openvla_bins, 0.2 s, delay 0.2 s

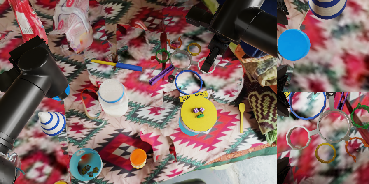R 258 -112 900, -1 36 93, 54 -79 30, 82. L -292 -18 893, -1 36 93, -62 -74 28, 82. Camera 865, 0 -35 -94

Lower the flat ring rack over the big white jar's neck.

127 129 134 129 129 126 255 128 128 128 128 128 128 255
